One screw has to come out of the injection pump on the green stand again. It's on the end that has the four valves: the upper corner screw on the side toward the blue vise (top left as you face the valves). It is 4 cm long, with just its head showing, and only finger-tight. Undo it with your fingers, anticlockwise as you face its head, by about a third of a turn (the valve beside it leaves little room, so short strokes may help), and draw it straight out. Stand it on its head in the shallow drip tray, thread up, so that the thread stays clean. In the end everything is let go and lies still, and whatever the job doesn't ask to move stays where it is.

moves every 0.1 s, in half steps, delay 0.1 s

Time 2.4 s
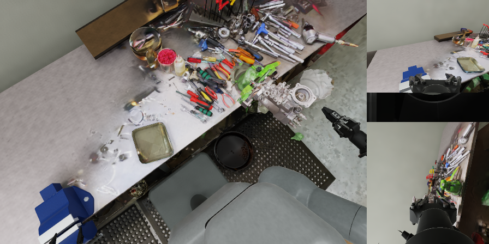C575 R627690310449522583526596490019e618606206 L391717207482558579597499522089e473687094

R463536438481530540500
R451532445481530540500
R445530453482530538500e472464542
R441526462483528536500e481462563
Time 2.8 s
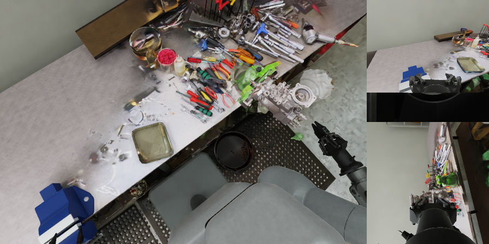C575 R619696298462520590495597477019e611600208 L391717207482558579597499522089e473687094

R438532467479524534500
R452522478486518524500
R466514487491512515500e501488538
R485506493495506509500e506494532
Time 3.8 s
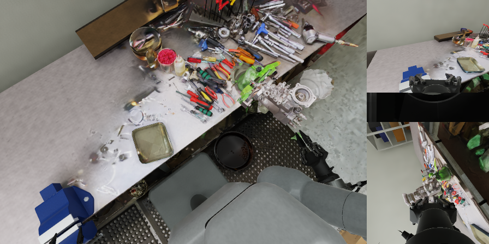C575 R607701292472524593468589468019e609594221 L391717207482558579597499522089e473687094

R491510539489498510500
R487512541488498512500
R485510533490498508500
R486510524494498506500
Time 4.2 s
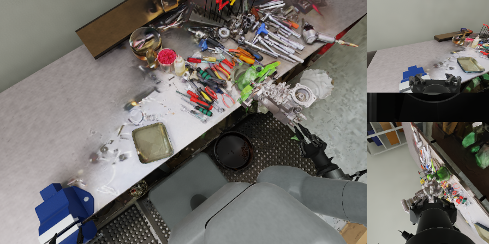C575 R607703300471528592462585462019e610592231 L391717207482558579597499522089e473687094

R490506517
R491506515
R492504509
R495502504
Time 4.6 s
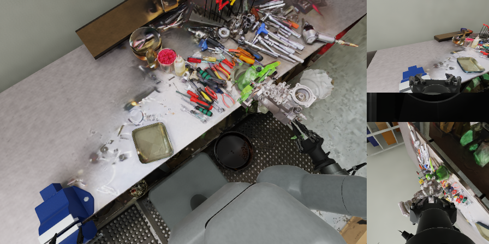C575 R605704303470529591460583461019e610592236 L391717207482558579597499522089e473687094

hold
hold
hold
R499500502500500500482
R500500500500500500482
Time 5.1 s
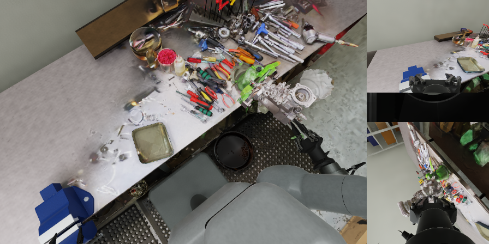C575 R605704304470529591460583461015e611592236 L391717207482558579597499522089e473687094

R498500499500500500490
R500498500500500500493
R500498500500500500493
R500500500500500500493
R500500500508500491493
R500500500516500484493
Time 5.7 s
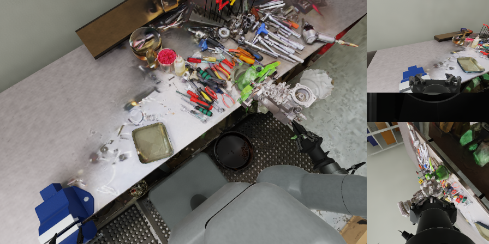C575 R605705304470529591462584461009e611593235 L391717207482558579597499522089e473687094

R500498500525500478493
R499498502531500472493e542552383
R499498502531502472492e540566368
R502496501534502471492
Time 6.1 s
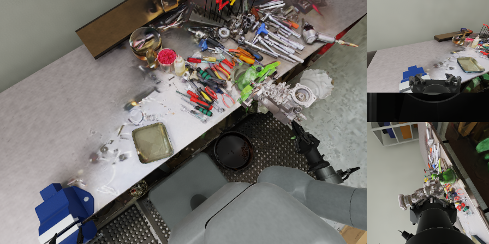C575 R605705304474518595480595477009e618600221 L391717207482558579597499522089e473687094

R502496501534500471492
R500498500533500473492
R500498500530500474492e528582426
R500498500528500477492e522578436
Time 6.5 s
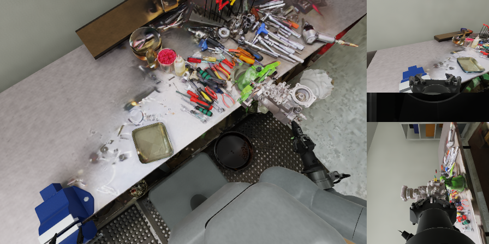C575 R605704304476502597503600499009e626615204 L391717207482558579597499522089e473687094

R500498500520502486492
R500498500511502493492
R500498500505500496492
hold
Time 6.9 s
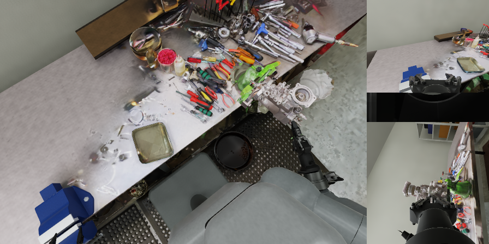C575 R605704304476493597513599510009e629625196 L391717207482558579597499522089e473687094

R500500500502500501514
R500500500502500501510
R500500500500500500508
hold
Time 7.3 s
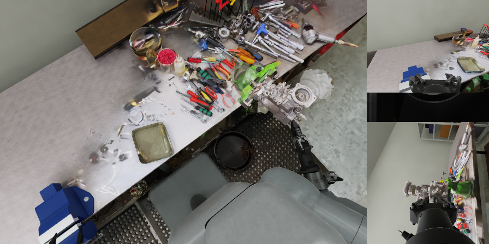C575 R605704304476492597513598512017e629625196 L391717207482558579597499522089e473687094

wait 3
R500500500489500510500
R500500500479500523500
R497500501466498533500
R497500501459498541500
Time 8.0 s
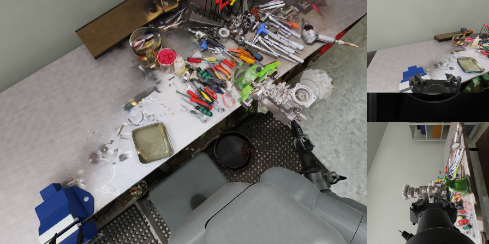C575 R606704304477499597500600501018e626618200 L391717207482558579597499522089e473687094

R496500500457498540500
R497504498455498540500
R497504498462498533500
R497504498469496524500
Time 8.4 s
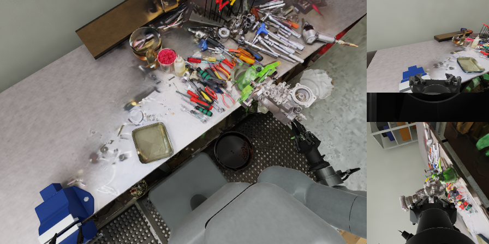C575 R605704304474520594469591472018e616599218 L391717207482558579597499522089e473687094

R496504500480498514500e475468592
R500504500489498507500e489482577
R497508498492498505482
R498504499497500501482
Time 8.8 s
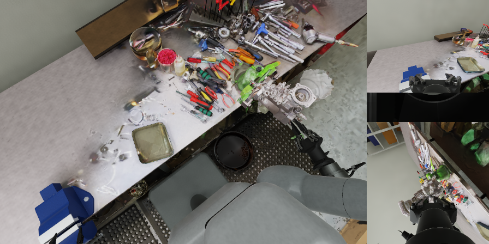C575 R605704304470528591460583461014e610592233 L391717207482558579597499522089e473687094

R500500500500500500491
R500500500500500500493
R500500500500500500493
R500500500500500500492
R500500500508500491493
R500500500515500483493
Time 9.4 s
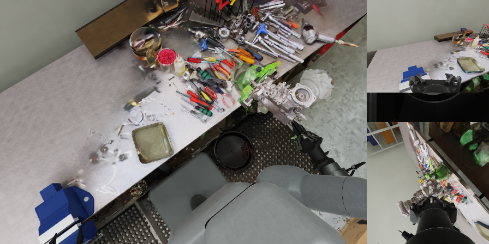C575 R605704304470528591462584461009e611593233 L391717207482558579597499522089e473687094

R500500500525500478492
R500498500531500472493
R500498500531502472493e543566379
R500498500531502472493e536576375
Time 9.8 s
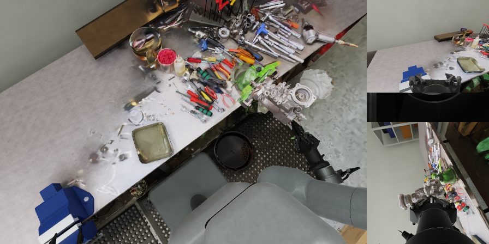C575 R605704304474518595480595477009e618600221 L391717207482558579597499522089e473687094

R502496501534502471493
R502498501534500471492
R502498501532500475493
R501498503528500477493
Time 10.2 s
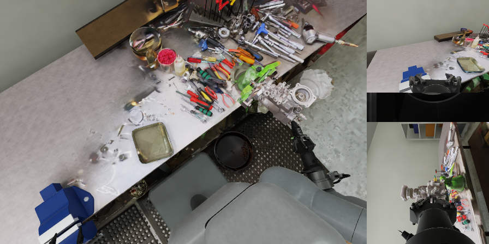C575 R605704304476502597503600499009e625615202 L391717207482558579597499522089e473687094

R499498502518502485493
R499498502512502491493
R499498502507500497493
hold
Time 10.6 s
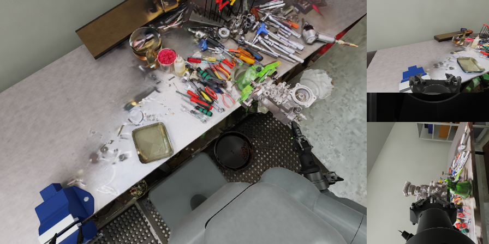C575 R605704304476493597514598511009e629624196 L391717207482558579597499522089e473687094

hold
hold
R499498502500500500514
R499498502500500500510
R500498500500500500508
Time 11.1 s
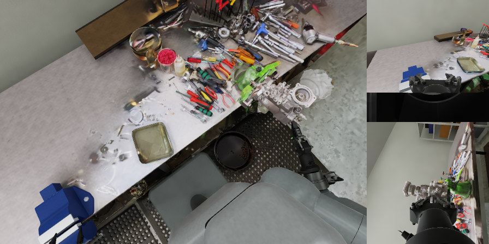C575 R605704304476492597514598511014e629625196 L391717207482558579597499522089e473687094

R502502501
R502502501
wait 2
R500502500488500512500
R500502500479500523500
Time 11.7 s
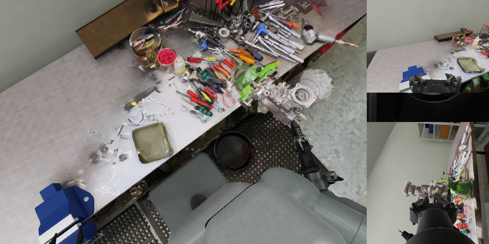C575 R605704304476493597511599510018e628623197 L391717207482558579597499522089e473687094

R499500497467500531500
R498502499459500541500
R497502498455498540500
R497502498456496539500e435400612
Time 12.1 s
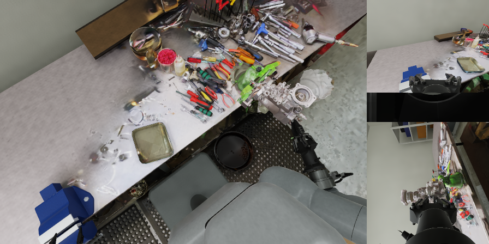C575 R605704304476509597484598486018e622608208 L391717207482558579597499522089e473687094

R497504498463498531500e444422613
R497506498469498524500
R497506498479498515500
R501504498489498507500e485482563
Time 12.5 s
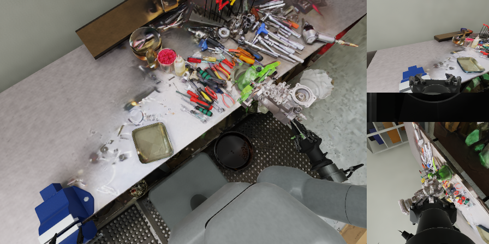C575 R605704304471526592462585464018e612594227 L391717207482558579597499522089e473687094

R501502498495498501500e496492549
R501504498
R501502498497500501482
R500502500499500502482
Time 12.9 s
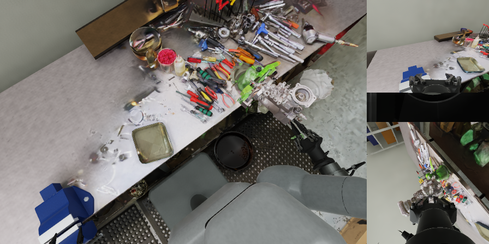C575 R605704304470529591461583461014e610592235 L391717207482558579597499522089e473687094

R500500500500500500491
R501500498500500500492
R503500499500500500492
R500500500500500500492
R500500500508500491492
R500500500516500484492
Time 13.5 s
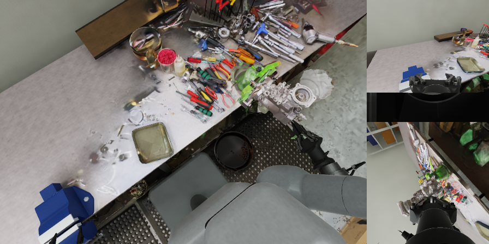C575 R605704304470529591462584461009e611593234 L391717207482558579597499522089e473687094

R500500500525502478492
R500500500531502472492
R502498501531502472492e541566378
R502498501531502472493e534576374
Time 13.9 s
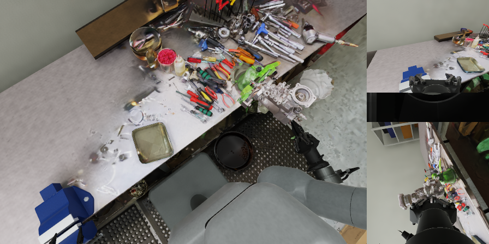C575 R605704304474517595480595477009e619601221 L391717207482558579597499522089e473687094

R502496501534502471492
R502498501533502473493
R502498501529500475493
R502498501528500477493
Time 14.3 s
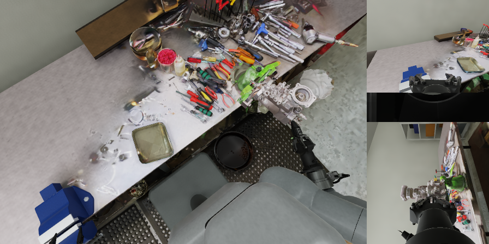C575 R605704304476502597503600499009e626615202 L391717207482558579597499522089e473687094

R502500501519502484493e517556461
R502500501512502491493
R503498499507500497493
R504498498
